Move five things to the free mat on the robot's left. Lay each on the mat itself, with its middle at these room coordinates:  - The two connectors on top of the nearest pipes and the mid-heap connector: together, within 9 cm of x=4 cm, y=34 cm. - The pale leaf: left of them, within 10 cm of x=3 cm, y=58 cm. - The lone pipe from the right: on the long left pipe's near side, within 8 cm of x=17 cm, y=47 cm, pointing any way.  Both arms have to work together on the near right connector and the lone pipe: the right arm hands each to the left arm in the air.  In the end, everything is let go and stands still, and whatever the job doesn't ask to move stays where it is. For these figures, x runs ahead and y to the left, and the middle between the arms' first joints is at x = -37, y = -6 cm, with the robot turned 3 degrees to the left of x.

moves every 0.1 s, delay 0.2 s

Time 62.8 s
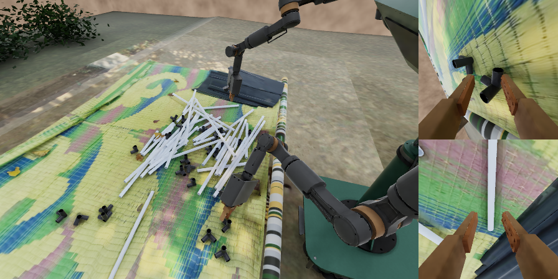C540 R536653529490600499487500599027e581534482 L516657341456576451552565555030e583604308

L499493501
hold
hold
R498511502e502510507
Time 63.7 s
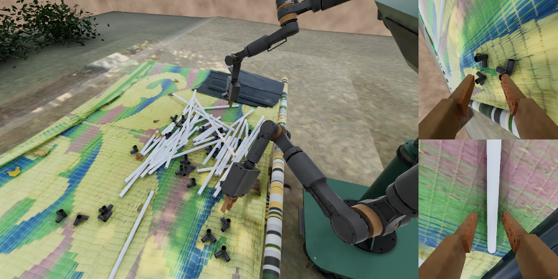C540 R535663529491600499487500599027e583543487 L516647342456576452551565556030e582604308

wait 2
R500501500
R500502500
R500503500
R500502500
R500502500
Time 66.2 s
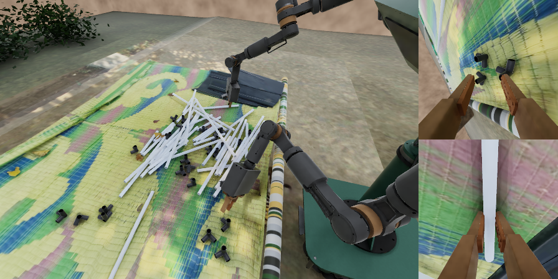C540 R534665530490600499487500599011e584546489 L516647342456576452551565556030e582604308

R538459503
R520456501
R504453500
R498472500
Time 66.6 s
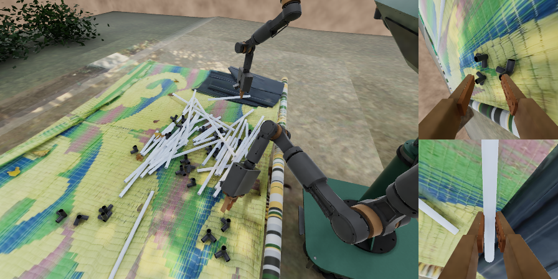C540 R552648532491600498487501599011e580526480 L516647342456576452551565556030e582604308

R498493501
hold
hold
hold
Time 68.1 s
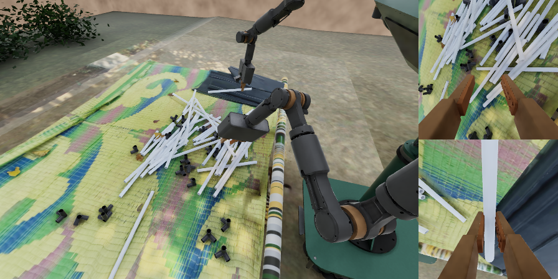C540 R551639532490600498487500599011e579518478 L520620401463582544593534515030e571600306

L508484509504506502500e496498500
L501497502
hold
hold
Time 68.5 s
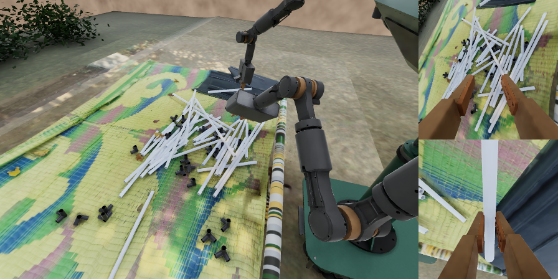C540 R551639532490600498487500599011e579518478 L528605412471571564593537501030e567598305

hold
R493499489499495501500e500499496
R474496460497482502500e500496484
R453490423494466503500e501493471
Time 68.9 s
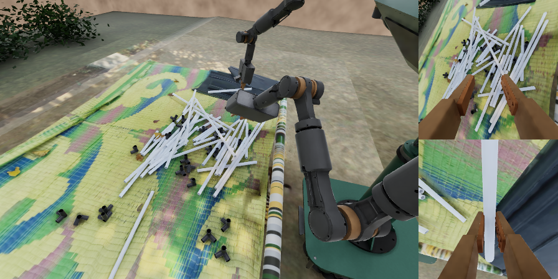C540 R551639531490600498486501599011e579517476 L528605412471571564593537501030e567598305

R443483390492452506500e504491459
R446476368492444508500e507490452
R458470357493441509500e510489449
R474468360493443509500e513490451
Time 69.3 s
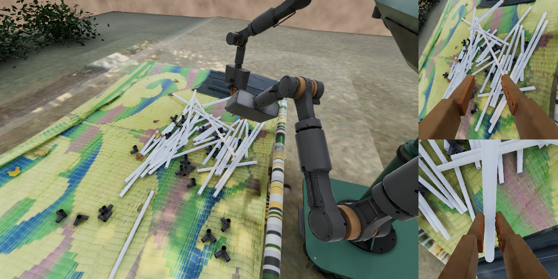C540 R532634495490598482434507575011e581515464 L528605412471571564593537501030e567598305

R489469376494449509500e514492458
R499474403496460508500e513493467
R502484441497477504500e508496480
R501494478499492501500e503500493
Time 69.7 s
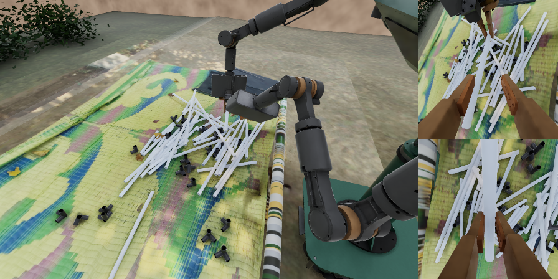C540 R523621440498594467400499504011e585511446 L528605412471571564593537501030e567598305

R500499498
hold
hold
hold
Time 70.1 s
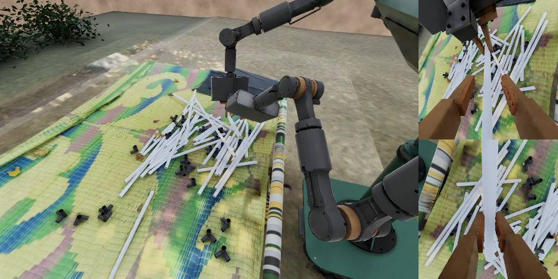C540 R523618430500594465400497491011e587510442 L528605412471571564593537501030e567598305

L496508498e501502494
L490523494e503504485
L489526492500500499500e504505483
L495515494e502503491
L499503498
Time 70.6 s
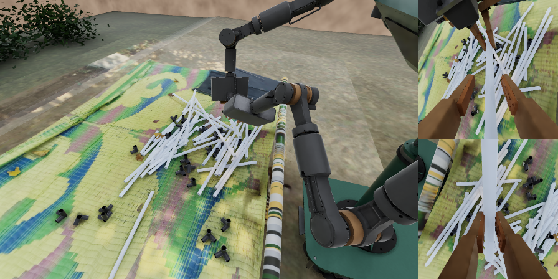C540 R523618430500594465400497491011e587510442 L525610411471571564593538500030e567599303

hold
hold
hold
L500500500500500500477
L500500500500500500477
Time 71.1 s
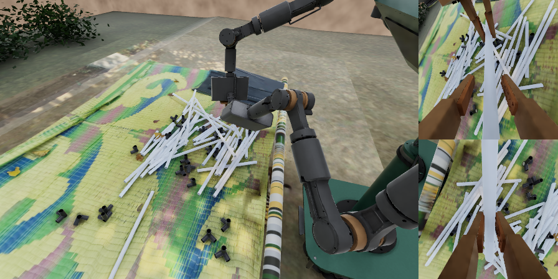C540 R523618430500594465400497491011e587510442 L524613410471572564593537500030e568599301

L500500500500500500486
hold
hold
hold
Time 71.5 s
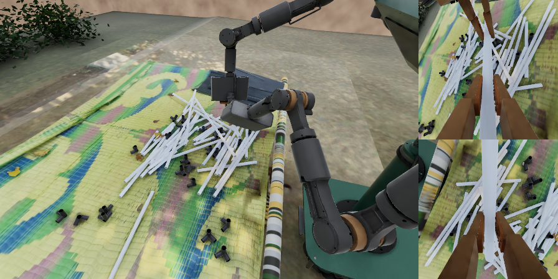C540 R523618430500594465400497491011e587510442 L524613410472572564593537500010e568599301

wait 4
R500500500500500500520
R500500499500500500520
R500500499500500500513
hold
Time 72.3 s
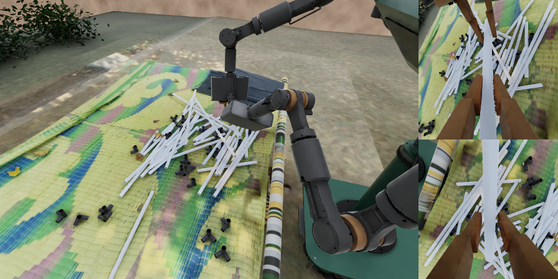C540 R523618430500594465401496490023e587510442 L524613410471572564593537500010e568599301

hold
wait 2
R500492503
R500485506
R499467507
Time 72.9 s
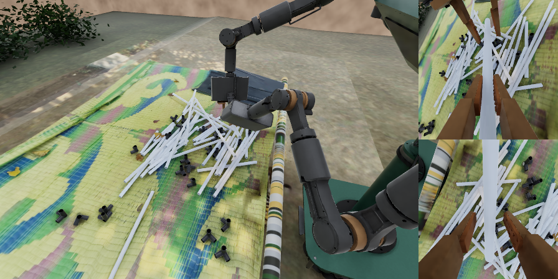C540 R523617430500594465401497490030e587509441 L524613410471572564593537500010e568599301

R499453508
R498450507
R499452506
R499472503
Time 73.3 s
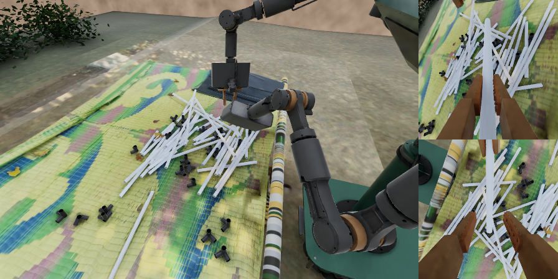C540 R523605433501594466401497490030e589502441 L524613410471572564593537500010e568599301

R499493501
hold
hold
L499500500e500500499
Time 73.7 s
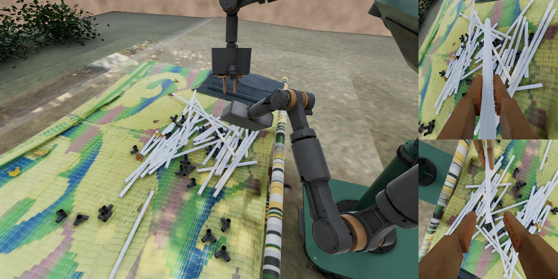C540 R523593435500594466401497490030e591495440 L524613410471572564593537500010e568599301

L496501499499501502500e500500499
L492501498498502504500e500500499
L488501497498503505500e499500500
L484502495497503507500e499499499
L480503493495504509500e498499500
L477502493494505510500e497498501
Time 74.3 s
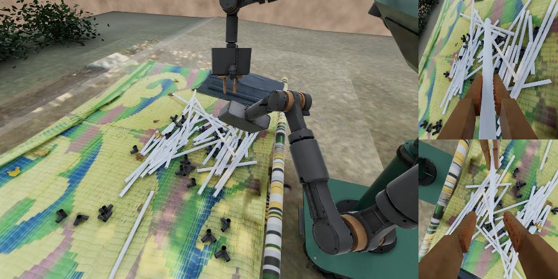C540 R523593435500594466401497490030e591495440 L521613409470572563591541497010e568599300

L474502492494506511500e497498500
L472503490493506512500e497498500
L470504487491506513500e496498500
L468503486490507514500e496497501
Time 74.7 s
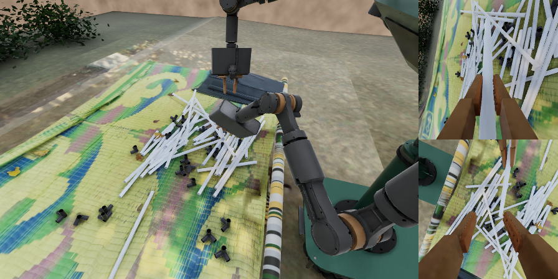C540 R523593435500594466401497490030e591495440 L512615406464572560583554486010e567599300

L466503485489508514500e496497501
L466503484489508513500e496497501
L465503482488509514500e496497501
L465503480486509514500e496497500
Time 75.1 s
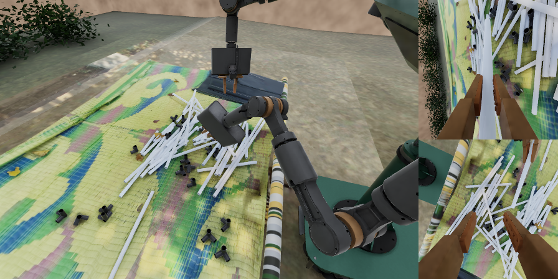C540 R523593435500594466401497490030e591495440 L497617399454572552565567465010e565598300

L465503479486509513500e495497501
L465503478485509513500e496497500
L466504476484509513500e496497500
L468504475484510512500e497497500
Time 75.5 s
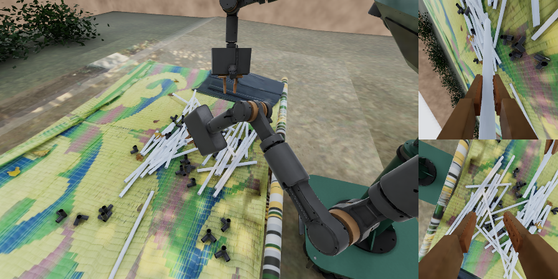C540 R523593435500594466401497490030e591495440 L482618391446572545544569442010e563597301

L469504474484510511500e497497500
L470504474484509510500e496497501
L472504474483509509500e496497501
L473504474483510509500e496497501
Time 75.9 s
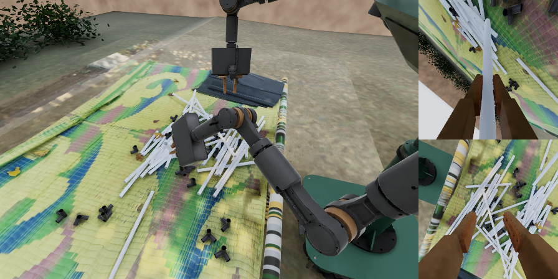C540 R523593435500594466401497490030e591495440 L468620380439571536521558421010e562595301

L475504475484510508500e497497501
L478505475484509506500e497497501
L479504476485508506500e496497501
L480503477486508505500e497497501
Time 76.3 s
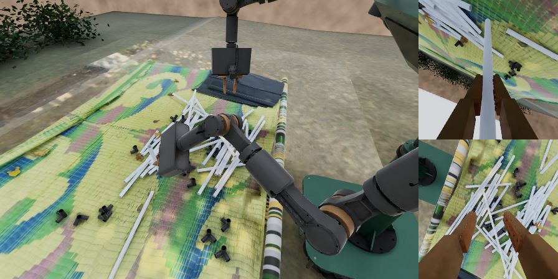C540 R523593435500594466401497490030e591495440 L458622370435571528504540408010e561594301

L483504478486508504500e497498501
L485504480487507504500e498498501
L487504481488507503500e498498501
L489504483489506502500e498498501
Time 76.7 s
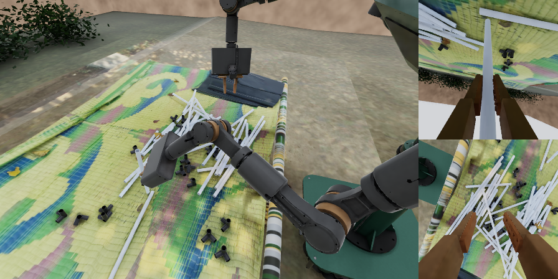C540 R523593435500594466401497490030e591495440 L450624360433571520489518402010e559593302

L491503486491505502500e498499500
L493503489492505502500e499499500
L494502490494504501500e499499500
L496501493496502501500e499499501
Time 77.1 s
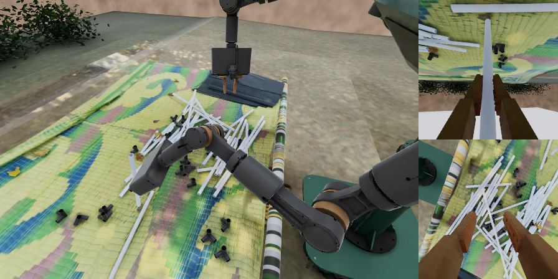C540 R523593435500594466401497490030e591495440 L445625353432572515479501402010e558593302

L497500496e500500500
Le499500500
hold
hold
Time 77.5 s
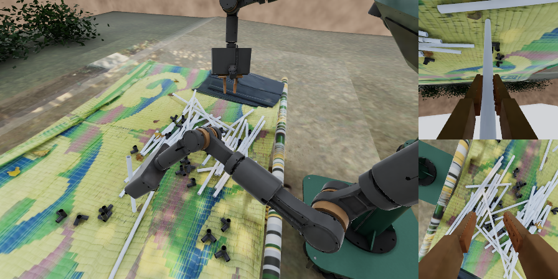C540 R523593435500594466401497490030e591495440 L443626350431571513476494403010e558593302

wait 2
L501506501499502501500e503502497
L504517503499505503500e509508492
L506520503499505504500e511509491
L505512501e507505495
L502503500
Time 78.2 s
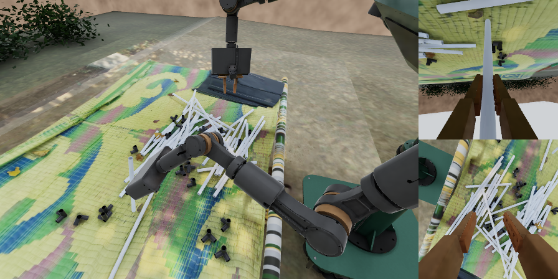C540 R523593435500594466401497490030e591495440 L443628351430569515473493404010e559594301

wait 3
L500501500
L500503500
L500503500
L500503500e493497490
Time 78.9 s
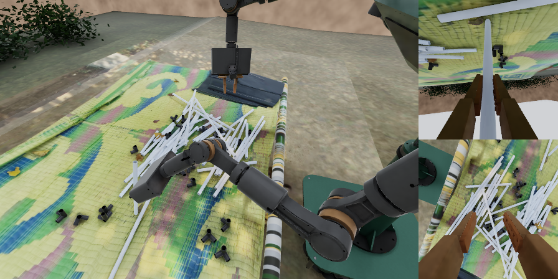C540 R523593435500594466401497490030e591495440 L445632351429569516471492405010e561595299

L500503500e492497488
L499503498
L500500500
L500500500
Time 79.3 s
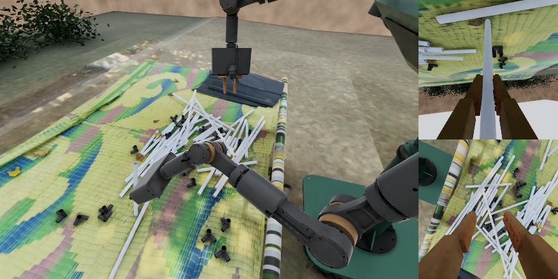C540 R523593435500594466401497490030e591495440 L445633351429568516471491405010e560595296

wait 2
L502500505
L504499510
L504499513
L504500513
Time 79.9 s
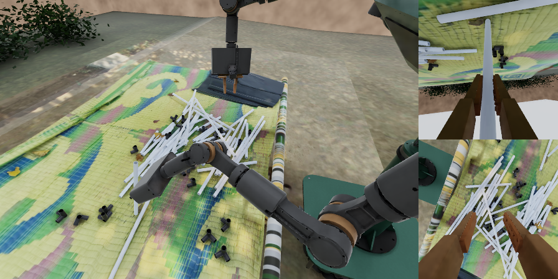C540 R523593435500594466401497490030e591495440 L445633352429568516471491405010e560594297

L502500508
L502500507
L503500509
L503500509
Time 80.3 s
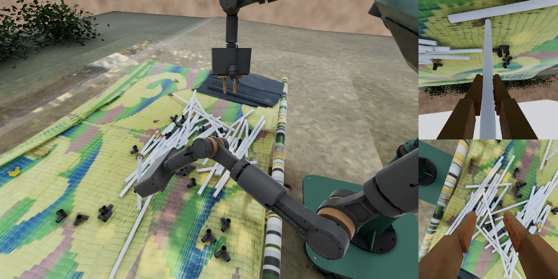C540 R523593435500594466401497490030e591495440 L446633356429568516471492405010e560594300

L502501508
L502501507
L502500507
L502500506
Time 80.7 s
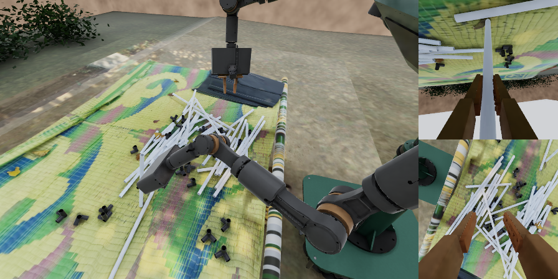C540 R523593435500594466401497490030e591495440 L447633359429568516471491405010e561594302

L501500504
L501500503
L501500504
L501500505e505501509
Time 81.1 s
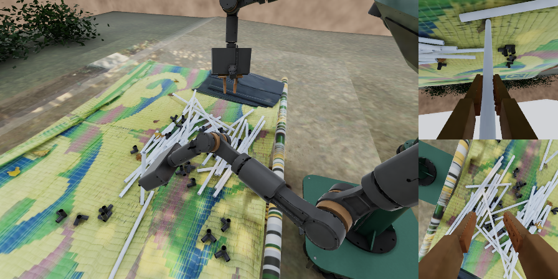C540 R523593435500594466401497490030e591495440 L448633361429568516471491405010e561594303

L502500504e505501509
L502501504
L501501503
L501500502
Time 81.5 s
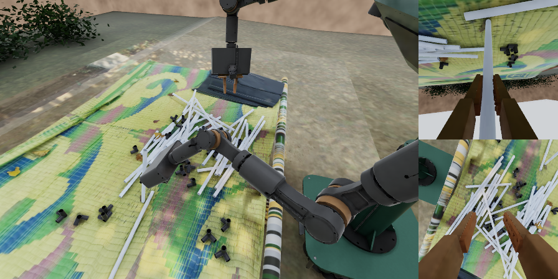C540 R523593435500594466401497490030e591495440 L448632364429568516471491405010e562594306

L500495500
L499489499
L499492499
L499498500
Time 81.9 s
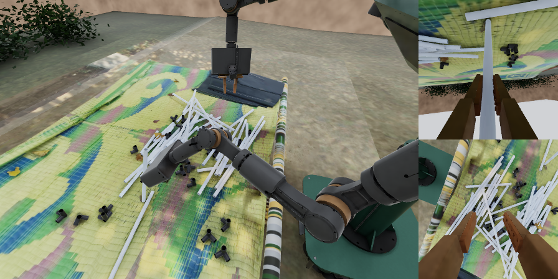C540 R523593435500594466401497490030e591495440 L449632364429569516471491405010e562594307

hold
hold
L495501497
L490502493
L489502492
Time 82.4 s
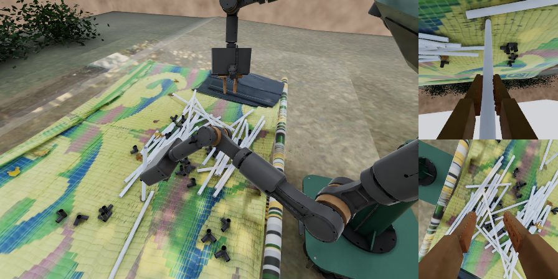C540 R523593435500594466401497490030e591495440 L449630364429568516471492405010e561594307

L495505497
L500508502
L504505507
L506501509
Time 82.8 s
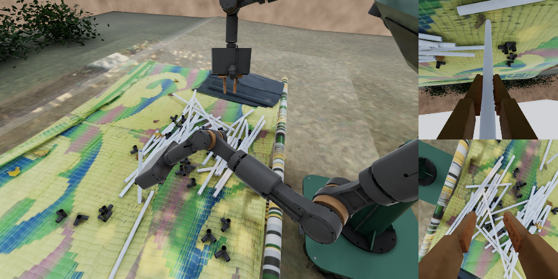C540 R523593435500594466401497490030e591495440 L445632362429568516470491405010e560593306

L504500506
L503501506
L504501507
L504500507
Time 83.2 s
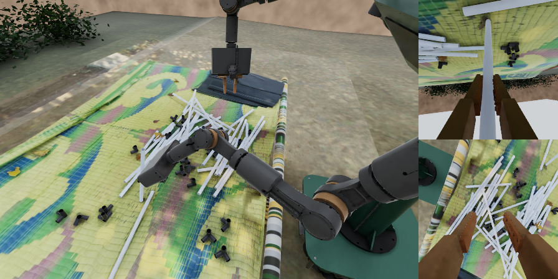C540 R523593435500594466401497490030e591495440 L447632364429568516471491405010e560593307

L503500507
L503500507
L502500506e505500510
L502501505e505500509
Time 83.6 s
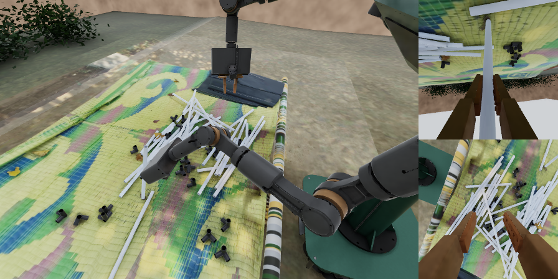C540 R523593435500594466401497490030e591495440 L448632367428568516471491405010e561593309

L502501505
L502501505
L502500505
L501500504
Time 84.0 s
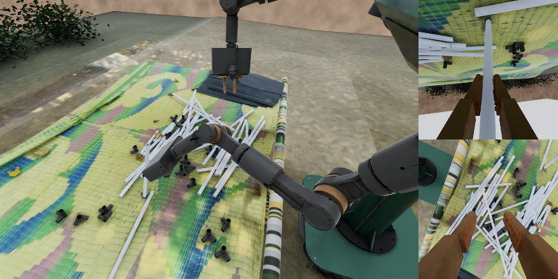C540 R523593435500594466401497490030e591495440 L449632369428568516471491405010e562593312

L501500504
L501500503
L501500502
L501500502e504500506
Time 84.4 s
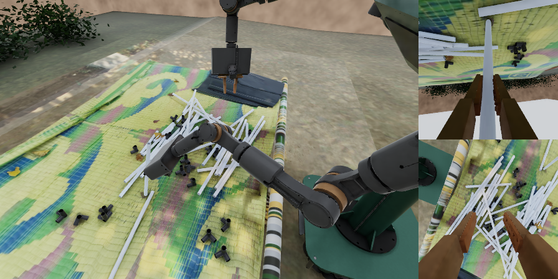C540 R523593435500594466401497490030e591495440 L449632371428568516471491405010e563593313

L500495501e503500506
L499490499
L499493499
L500498499
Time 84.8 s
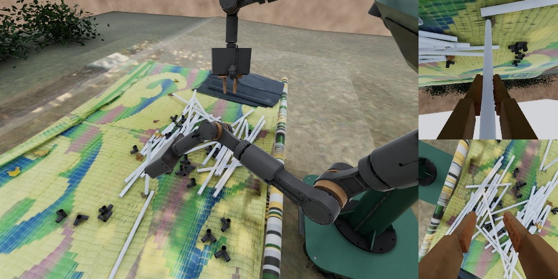C540 R523593435500594466401497490030e591495440 L450631372429568516471491405010e563593315

hold
hold
hold
hold
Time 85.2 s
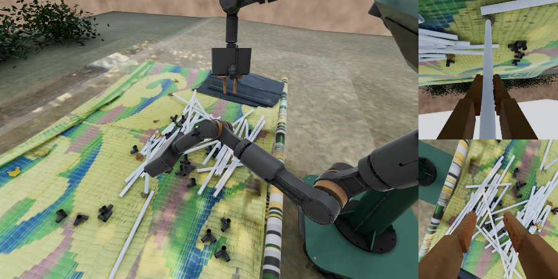C540 R523593435500594466401497490030e591495440 L450630372429568516471491405010e563592314

L494501494e497499496
L485502483e491497490
L483501480e490497488
L490500489e495498494
L497500497
hold
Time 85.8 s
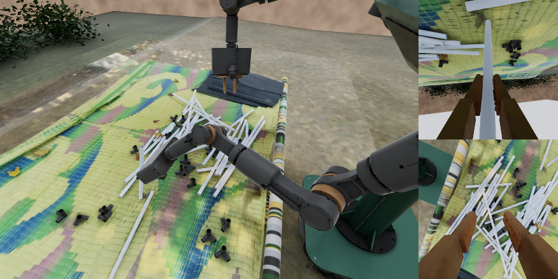C540 R523593435500594466401497490030e591495440 L445631366429569516471491405010e561592312

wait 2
L500501500
L500502500
L500503500
L500503500
L501503500
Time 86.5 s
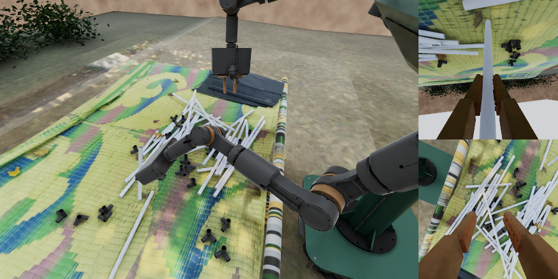C540 R523593435500594466401497490030e591495440 L445631366429569516471491405010e560592311

L500503500
L500504500
L500504500
L500503500
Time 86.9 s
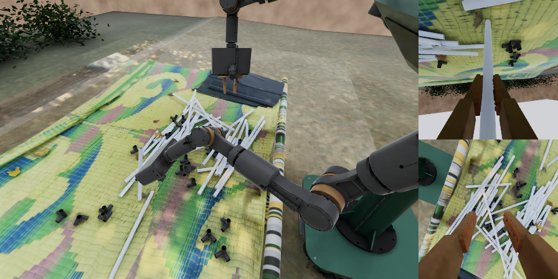C540 R523593435500594466401497490030e591495440 L445632366429568516470491405010e560592311

L500503500e498500495
L500503500e498500495
L500500500
L500500500
